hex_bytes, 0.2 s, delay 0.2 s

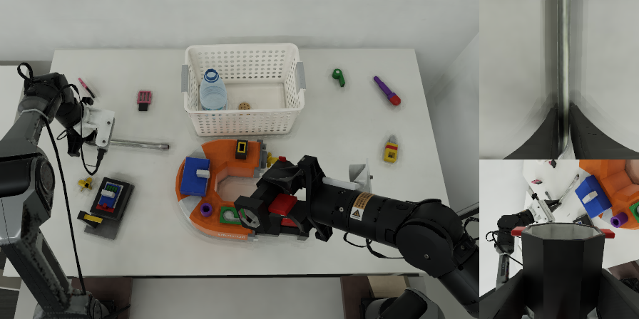R 63 554 181, -72 55 41, 28 78 -55, 50. L -350 843 404, 4 100 1, -10 1 -100, 8. Camera 856, 1 92 39, 100 -1 0

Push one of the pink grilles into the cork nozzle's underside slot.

7FF7FC7FE8008008009768047F77FE7FB7FD80DFFF
